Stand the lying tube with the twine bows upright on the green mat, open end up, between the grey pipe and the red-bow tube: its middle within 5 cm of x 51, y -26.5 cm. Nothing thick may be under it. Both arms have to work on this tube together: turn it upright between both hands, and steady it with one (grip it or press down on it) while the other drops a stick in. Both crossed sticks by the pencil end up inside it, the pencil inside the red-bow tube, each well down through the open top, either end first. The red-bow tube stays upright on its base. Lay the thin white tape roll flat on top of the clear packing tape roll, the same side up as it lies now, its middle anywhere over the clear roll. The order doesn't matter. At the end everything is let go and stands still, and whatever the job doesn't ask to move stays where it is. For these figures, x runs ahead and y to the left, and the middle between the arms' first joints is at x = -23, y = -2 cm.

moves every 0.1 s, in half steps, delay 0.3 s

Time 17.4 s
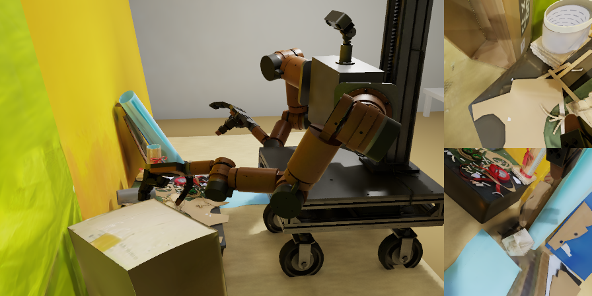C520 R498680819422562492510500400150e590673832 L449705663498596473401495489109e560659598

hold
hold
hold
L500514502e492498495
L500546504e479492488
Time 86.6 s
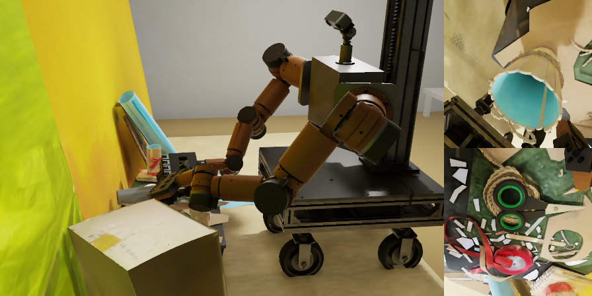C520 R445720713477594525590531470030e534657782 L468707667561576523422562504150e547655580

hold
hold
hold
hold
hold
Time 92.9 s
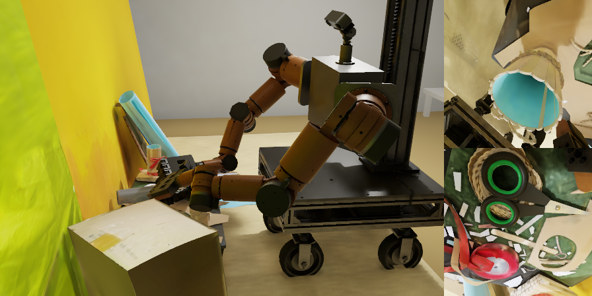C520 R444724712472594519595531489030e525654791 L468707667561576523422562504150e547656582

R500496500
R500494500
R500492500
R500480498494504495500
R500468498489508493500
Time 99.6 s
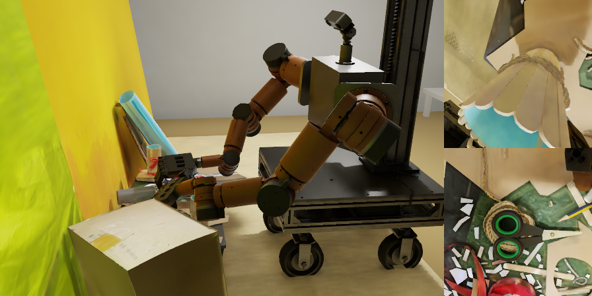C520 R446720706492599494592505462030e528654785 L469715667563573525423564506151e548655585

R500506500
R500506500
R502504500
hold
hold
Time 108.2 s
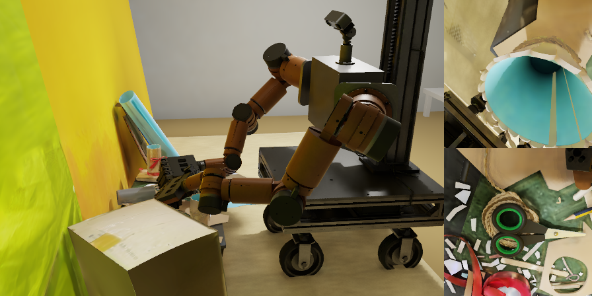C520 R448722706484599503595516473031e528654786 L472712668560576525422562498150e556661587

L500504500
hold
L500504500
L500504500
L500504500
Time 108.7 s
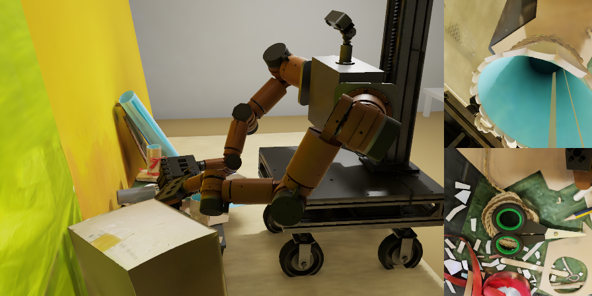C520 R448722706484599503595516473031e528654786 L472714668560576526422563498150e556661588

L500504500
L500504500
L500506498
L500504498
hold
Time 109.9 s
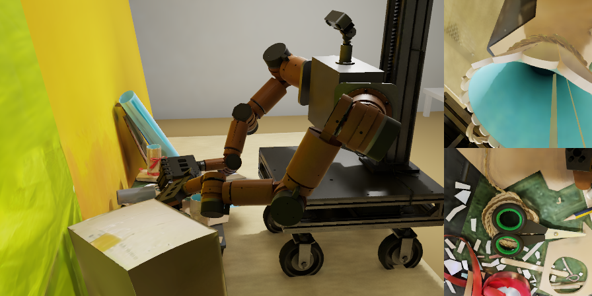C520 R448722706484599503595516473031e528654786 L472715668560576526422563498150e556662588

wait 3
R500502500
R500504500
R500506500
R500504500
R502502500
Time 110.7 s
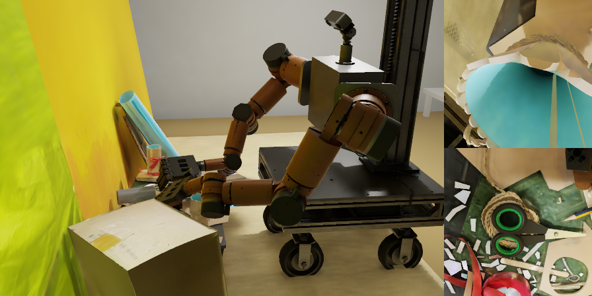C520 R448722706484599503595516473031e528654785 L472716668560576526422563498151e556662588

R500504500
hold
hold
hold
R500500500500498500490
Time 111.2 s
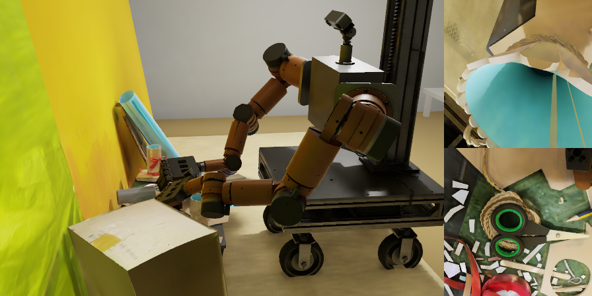C520 R448723706484599503595516473031e529655785 L472716668560576526422563498151e556662588

R500500500500498500490
hold
hold
hold
R500500500500500500490
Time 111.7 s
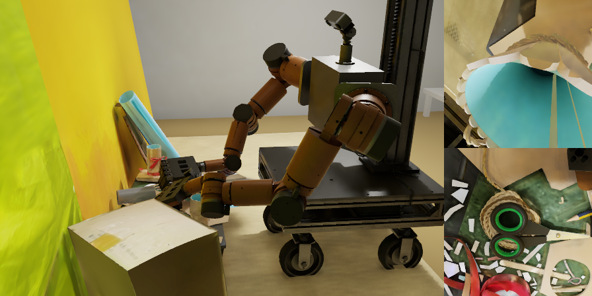C520 R448724706484599503595516473020e528655785 L472716668560576526422563498151e556662588

R500500500500500500490
hold
hold
hold
hold
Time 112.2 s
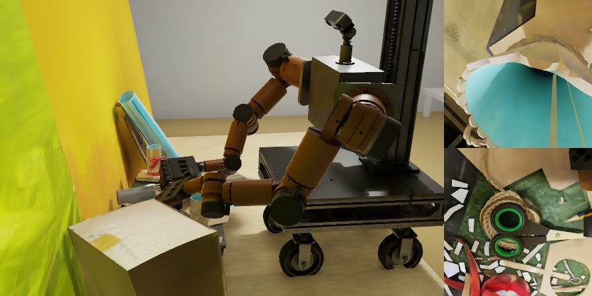C520 R448724706484599503595516473011e528655785 L472716668560576526422563498151e556662588

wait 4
R500500500500500500490 L500494500
R500500500500500500490 L500488500
L500490500
L498492498500502502500
L498490498502504500500
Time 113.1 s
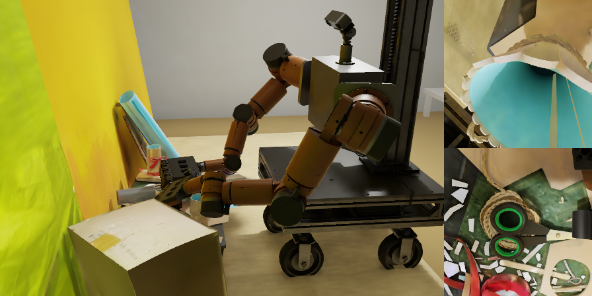C520 R448724706484599503595516473000e528655785 L472715668560576526422563498151e556661588

L498490498
L498492496500502500500
L498492496
L498494498500502500500
L498494498502504500500
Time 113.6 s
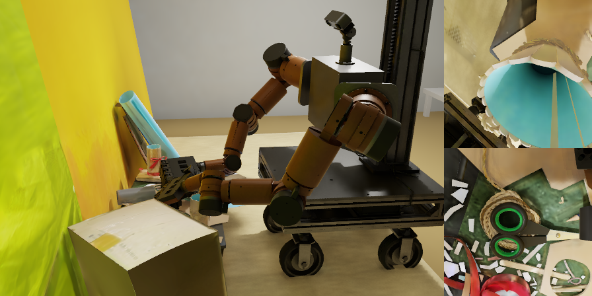C520 R448724706484599503595516473000e528655785 L472712667561575525422563500151e555661587

L498494498
L498496498
L498496498
L498494498
L498494498
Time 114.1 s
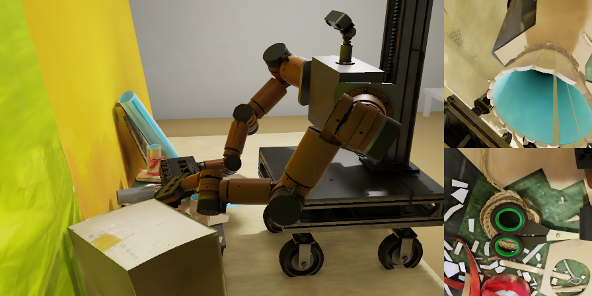C520 R448724706484599503595516473000e528655785 L472711666561575524422562502151e554661586

L500496498500502500500
L500496500
L498496500
L498496498
L500496498
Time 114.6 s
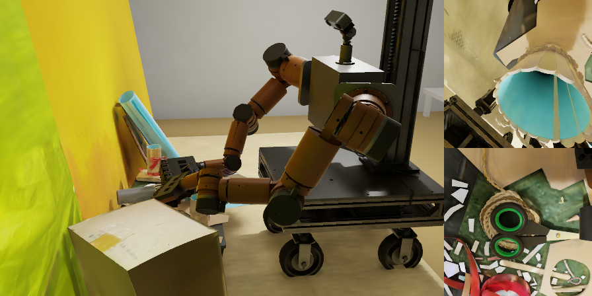C520 R448724706484599503595516473000e528655785 L472709666561575524422562503151e554661585

L500496500500502502500
L498496500
hold
hold
hold
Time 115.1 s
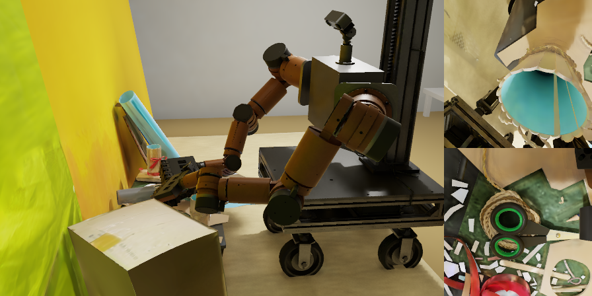C520 R448724706484599503595516473000e528655785 L472708666561576523422562504151e554660585

hold
L498488498502502500500
L496476498
L496472498502502500500
L496472498
L494478499
R502494500 L496478498502502500500
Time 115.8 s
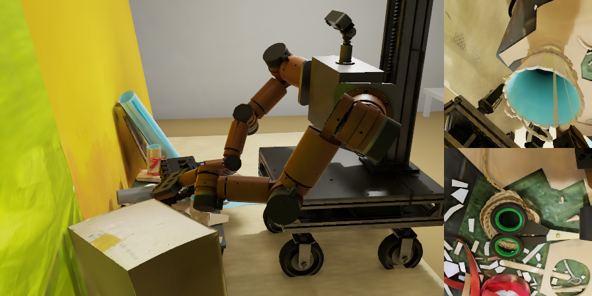C520 R448724706484599503595516473000e528655785 L471705665561576523422562505151e552660584

R502490500 L499474494
R500488500498500498500 L497474492502502502500e503500510
R500488500 L497474494e503500514
R500488502498502500500 L498472496504502500500
R500488500 L497472494
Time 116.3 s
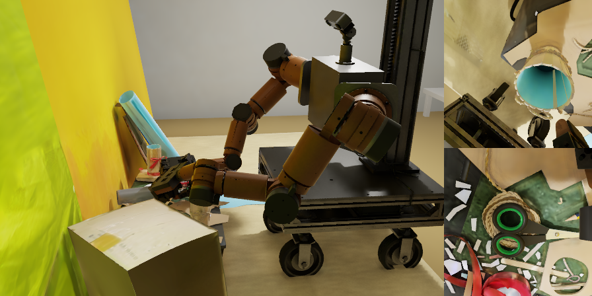C520 R448722706485599503595515473000e527654786 L470698664561575523422562508150e551659584

R500488500498500498500 L497474494
R500492500 L498484496
R502464500494502495500 L500456480504504500500e496496504
R506434499489504489500 L502420464506506501500e488492499
R513432487480506482500 L509412451508506501500
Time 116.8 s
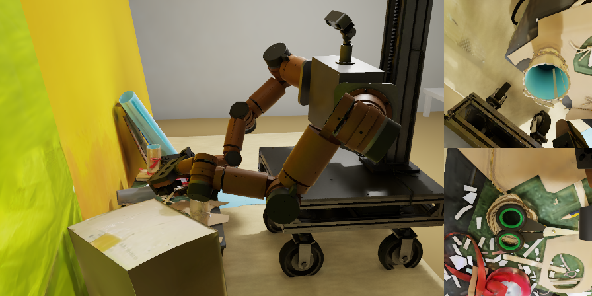C520 R448719706486599501595514472000e524652789 L470691663561575524421561510150e550658584

R520438478474506477500 L516418441506508503500
R514462481484504484500 L513450457
R507482489491504491500e506508505 L509478475500502502500e503502512
R507488491493502493500e510512503 L510486479500504502500e508502523
R507490493493502493500 L510482483
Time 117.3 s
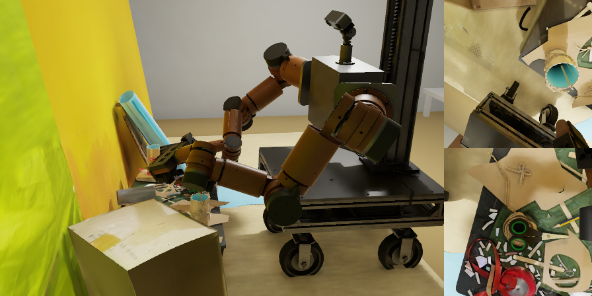C520 R452705703499599487595496468000e518648795 L473672652562575524422560518151e547657580

R507490493493502493500 L510484481502502500500
R507490491493502493500 L510486481
R507488491493502493500 L510486479500502502500e501500510
R505492494496502496500 L505492488e502498520
R504494496496502496500 L507494491502502500500
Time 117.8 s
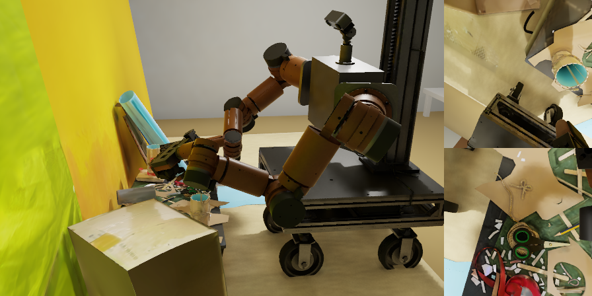C520 R453701700506598480593488466000e518649796 L476668646562575523422559520150e547657581

R507492493492502495500 L514494481500504500500
R507490493493502493500 L516494478500504502500
R507490493495502493500 L514494477500504502500e504504502
R505490490493502493500e510510501 L514496477498504502500e501502506
R507490491493502493500e510512501 L516494480
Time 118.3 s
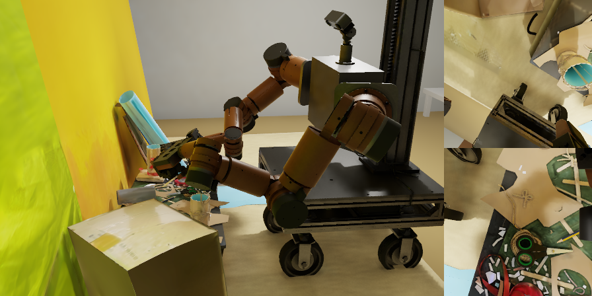C520 R455699699510596475592481465000e518649796 L479666642562576521422558522150e547658581

R507490493493502493500 L516496478500504502500
R505494494494500495500 L510498485
R505494494494502495500 L509504487500502500500
R507490493495502493500 L514508481500504502500
R507488491495502493500 L516508480498506502500e506506499
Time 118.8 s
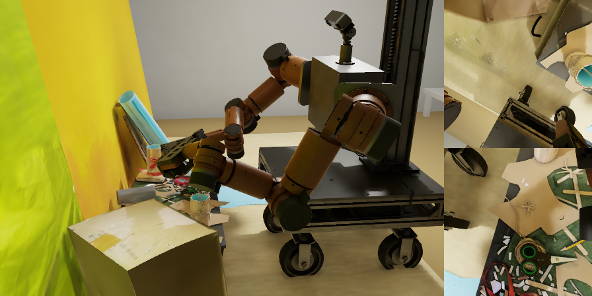C520 R456696697516594469590473465000e519650796 L483664636561577518421557525150e548659580

R507490491493502493500 L516510480e506506499
R507490491493502493500 L516508482500504502500
R507490493493502493500 L516510480
R507490491493502493500e510510499 L516510480498504502500
R504494496e510510497 L509506489
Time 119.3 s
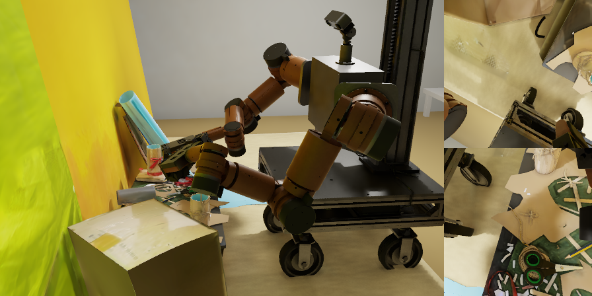C520 R458694695520591463587466465000e519650795 L487666631561578515422556527151e549661578

R505494494496502496500 L507510491
R505492492494502495500 L509518487500502500500
R507490491493502493500 L512522485500504502500
R507490493493502493500 L512520485
R507490493493502493500 L512520485498502500500
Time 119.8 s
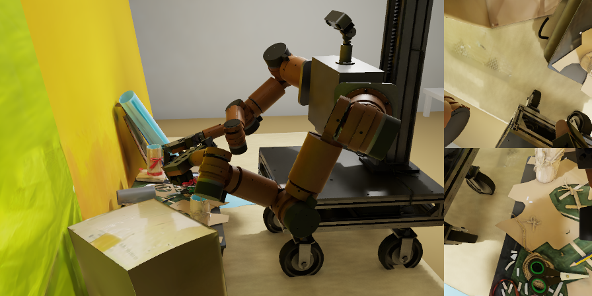C520 R459692693524587458585460465000e520651795 L490669627560579512422555529151e551663575

R507490493493502493500 L510522485498504500500
R507490493492502495500 L509520487
R505494494496500496500 L509514491
R502498496 L505514492
L503516494500502502500
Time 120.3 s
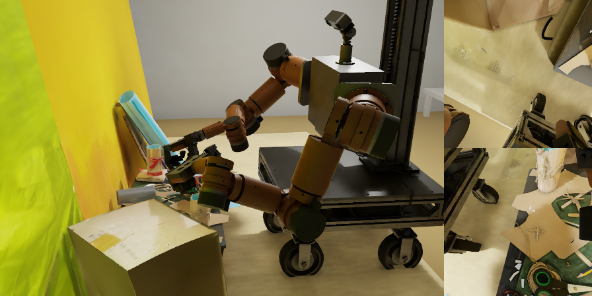C520 R461689691528583451581453467000e520651794 L493675623560580510422555531151e554666573

L505516494
L505516494
Re508508499 L503514494
Re508508499 L502512496
L502510496
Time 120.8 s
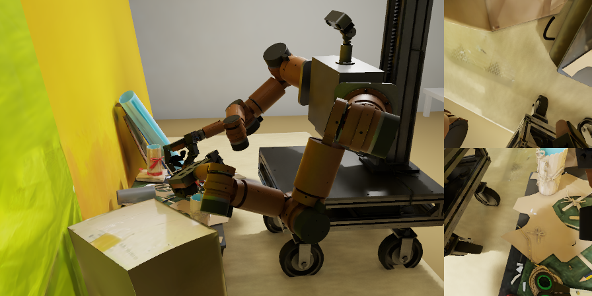C520 R462688690530582451581451467000e520651794 L494679621559580509422554532151e557668571

L502510496
L500508498
L500508498
L502508498
L502506498
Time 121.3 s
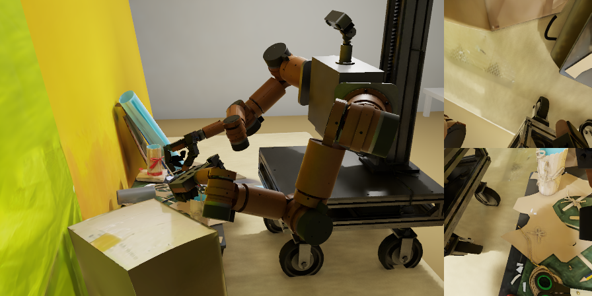C520 R462688690530582451581451467000e521652794 L495682620559580509422554532151e559669571

L502504498
L500504498
L500506498
L502506498
L502504498
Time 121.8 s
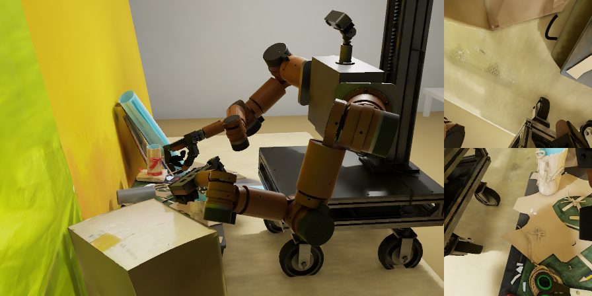C520 R462688690530582451581451467000e521652794 L495683619559580509422554532151e560669571

L500504498
L500504500
L500504500
L500504498
L502504498
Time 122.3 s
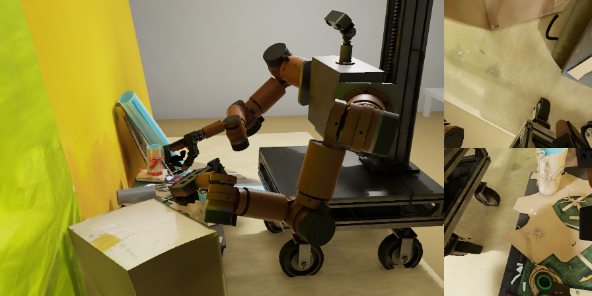C520 R462688690530582451581451467000e521652794 L495684619559580509422554532151e560670570

L502504498
L500504498
hold
hold
hold
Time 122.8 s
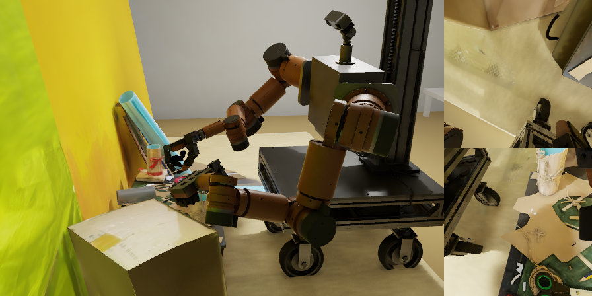C520 R462688690530582451581451467000e521652794 L495685619559580509422554532151e561670570

hold
L500502500
L500504500
L502506500
L502506500
L500500500500500500500
L500500500
L504500502
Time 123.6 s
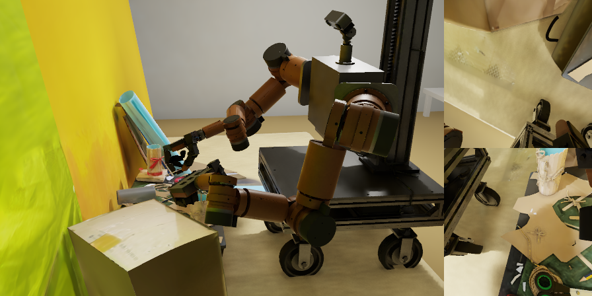C520 R462688690530582451581451467000e521652794 L495686618559581509422554531151e561670570

L502494500
hold
hold
hold
L504492500
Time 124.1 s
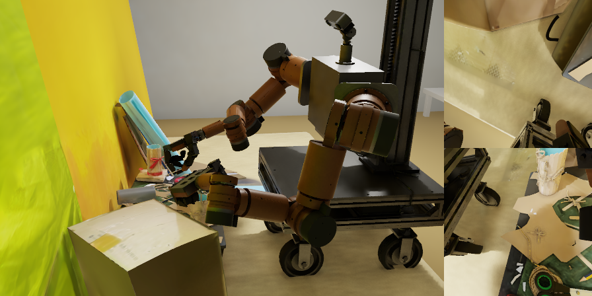C520 R462688690530582451581451467000e521652794 L495685618559581509422554531151e561670570

L508484501
L502486504494502499500
L495488506488504501500
L491486507479506504500
L489484507476508503500
L487482509475508505500
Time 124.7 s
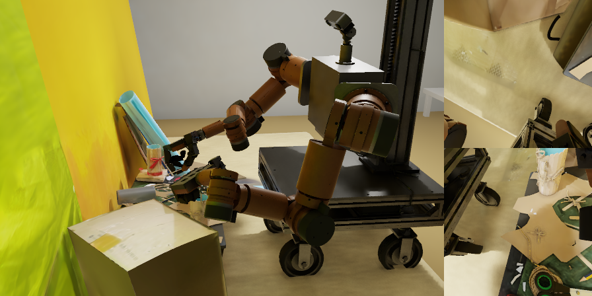C520 R462688690530582451581451467000e521652794 L496683619559581506422555530150e559669570

L487482511475508505500
L491486507481506504500
L496492504490502503500
L498498502492502501500
L498498504494502501500
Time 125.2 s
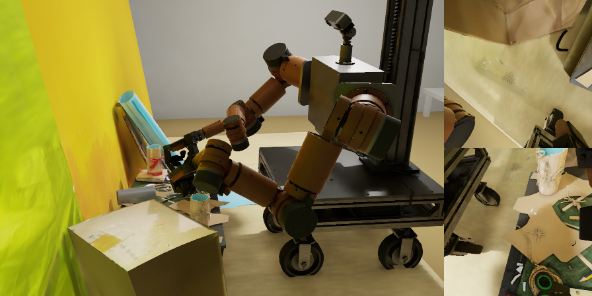C520 R462688690530582451581451467000e521652794 L493679621556581484422558523150e550662571

L496496504494502501500
L496498502492502501500e487488493
L498498502492502501500e487488493
hold
hold
